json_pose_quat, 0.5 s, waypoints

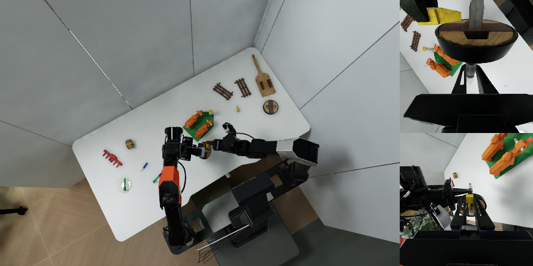R 309 0 226, 58 53 -61, -19 -65 -74, 14. L 328 72 159, -10 -54 -83, -79 55 -26, 20. Camera 119 148 1462, 20 -10 -98, -46 -89 0
{"right": {"position": [0.309, 0.000, 0.226], "rotation": [0.364, -0.873, 0.210, -0.247], "gripper": 0.014}, "left": {"position": [0.328, 0.072, 0.159], "rotation": [0.168, 0.414, -0.863, 0.234], "gripper": 0.020}}

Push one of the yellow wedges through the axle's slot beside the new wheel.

{"right": {"position": [0.300, 0.006, 0.219], "rotation": [0.359, -0.876, 0.210, -0.244], "gripper": 0.000}, "left": {"position": [0.327, 0.073, 0.158], "rotation": [0.168, 0.415, -0.863, 0.234], "gripper": 0.000}}
